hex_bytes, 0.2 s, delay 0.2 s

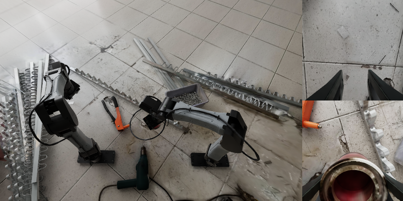R 10 770 328, -19 95 24, 80 1 61, 73. L -467 782 493, -19 97 17, 53 -5 84, 38. Camera 911, 0 87 50, 100 0 0

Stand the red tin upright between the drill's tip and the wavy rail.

7C77F38DF8397FF78A5C983D7F18D486A7D76F99F0
